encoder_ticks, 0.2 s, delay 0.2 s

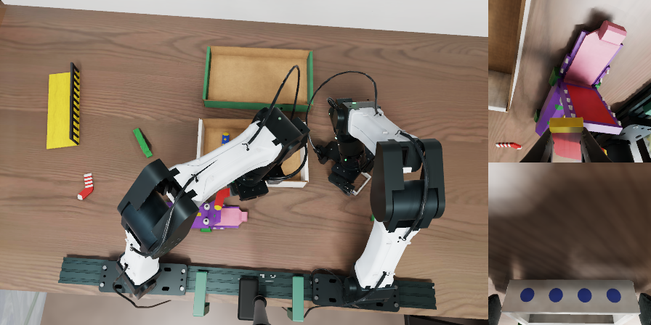R joints 8 119 73 -65 18 -41, 279 -266 15, -30 -36 -88, 78 -63 -1, 87. L joints -48 114 91 -90 -6 18, 204 52 130, -18 34 -92, -91 -40 3, 18. Camera 10 23 925, 31 1 -95, 6 -100 1
2144,3402,2873,1307,2258,1587,87,1498,3342,3089,1019,1984,2258,18

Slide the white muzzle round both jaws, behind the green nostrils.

2144,3402,2873,1307,2258,1587,88,1372,3365,3137,1029,1962,2310,0
